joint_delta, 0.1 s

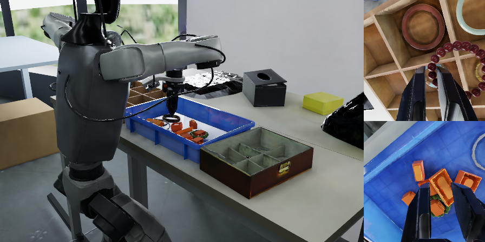R joints -100 -44 87 -20 14 23 76, 215 -32 92, -10 1 -100, 50 86 -4, 21. L joints -94 105 -101 -9 -11 -12 -56, 246 265 101, 22 -13 -97, -91 32 -25, 10. Camera -386 -800 454, 59 71 -37, 77 -64 0

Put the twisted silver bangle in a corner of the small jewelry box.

R469631507618447403512501 L535499471690426494552490
